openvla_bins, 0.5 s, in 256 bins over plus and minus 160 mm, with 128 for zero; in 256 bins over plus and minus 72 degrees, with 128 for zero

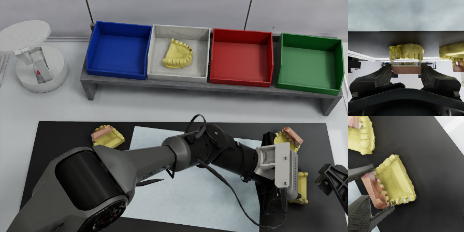R 304 145 667, -7 7 99, 74 68 1, 76. L 246 135 737, 84 37 40, 16 -87 47, 51. Camera 770, -1 -48 -88

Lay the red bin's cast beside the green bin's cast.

128 128 128 128 128 128 193 128 127 128 128 128 128 103
